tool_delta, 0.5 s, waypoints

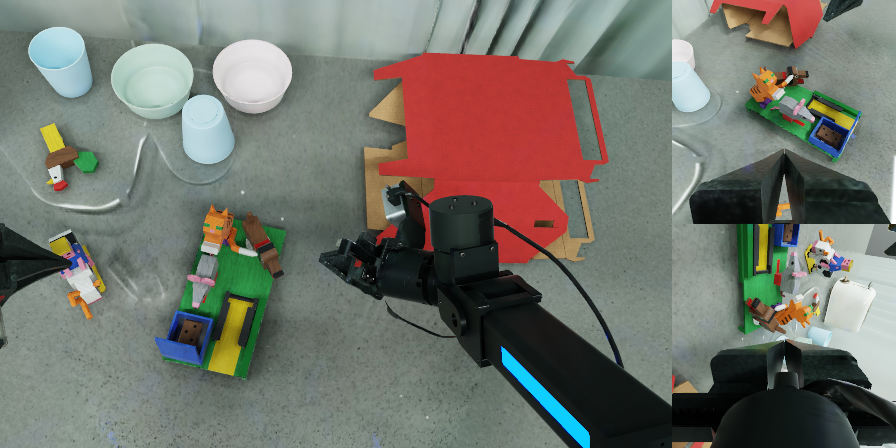R 50 697 260, -75 56 34, -59 -80 1, 0. L -245 664 234, 73 62 29, 37 -1 -93, 0. Camera 853, 8 91 40, 100 -8 0

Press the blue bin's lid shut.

R524512559486518516500 L489602572475468525500
